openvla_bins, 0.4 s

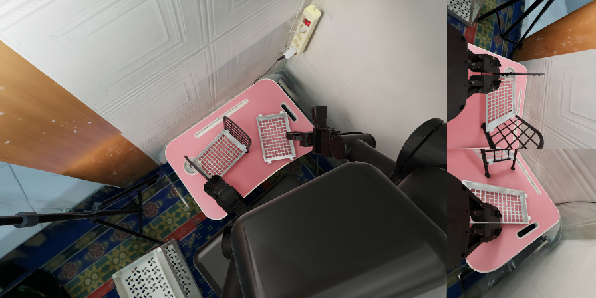R 295 -63 1169, -31 -17 93, 95 -8 30, 2. L -50 129 1042, -54 -37 75, 69 -71 16, 5. Camera 1153, -1 -23 -97

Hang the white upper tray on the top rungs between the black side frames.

129 128 128 128 128 128 57 128 128 128 128 128 128 0
